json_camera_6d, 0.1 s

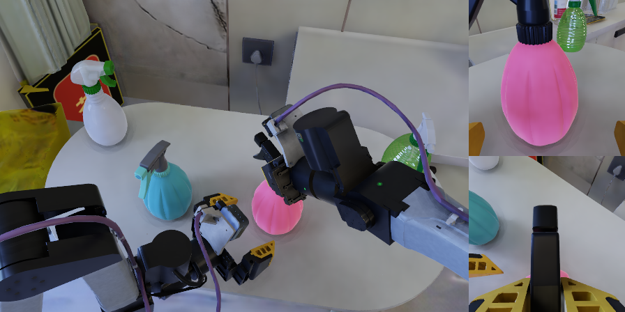R 70 13 748, -41 -15 90, 83 -48 30, 16. L 26 116 797, 78 -42 47, 61 67 -43, 92. Camera 819, 0 -53 -85
{"right": {"position": [0.070, 0.013, 0.748], "rotation": [-0.382, -0.866, -0.322, 0.827, -0.476, 0.299], "gripper": 0.016}, "left": {"position": [0.026, 0.116, 0.797], "rotation": [0.136, -0.620, -0.773, 0.613, 0.665, -0.426], "gripper": 0.092}}

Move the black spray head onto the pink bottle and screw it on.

{"right": {"position": [0.055, 0.006, 0.747], "rotation": [-0.378, -0.854, -0.359, 0.813, -0.491, 0.312], "gripper": 0.000}, "left": {"position": [0.026, 0.116, 0.797], "rotation": [0.135, -0.621, -0.772, 0.613, 0.665, -0.427], "gripper": 0.093}}
